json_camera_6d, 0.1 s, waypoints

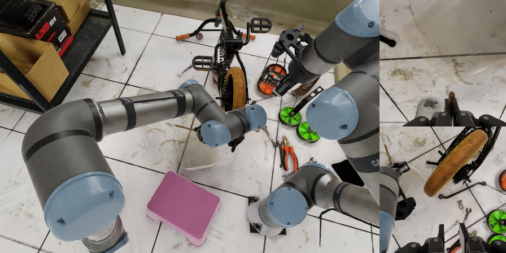R 268 -110 695, -14 26 96, 71 -64 28, 21. L 31 15 927, -52 14 84, -38 85 -37, 5. Camera 978, 2 -47 -88
{"right": {"position": [0.268, -0.110, 0.695], "rotation": [-0.689, -0.718, 0.101, 0.712, -0.644, 0.279], "gripper": 0.021}, "left": {"position": [0.031, 0.015, 0.927], "rotation": [0.763, 0.514, 0.392, -0.379, 0.847, -0.374], "gripper": 0.005}}

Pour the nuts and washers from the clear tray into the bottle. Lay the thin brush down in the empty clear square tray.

{"right": {"position": [0.268, -0.111, 0.695], "rotation": [-0.690, -0.716, 0.105, 0.711, -0.645, 0.280], "gripper": 0.022}, "left": {"position": [0.076, 0.081, 0.927], "rotation": [0.553, 0.727, 0.407, -0.628, 0.684, -0.370], "gripper": 0.000}}
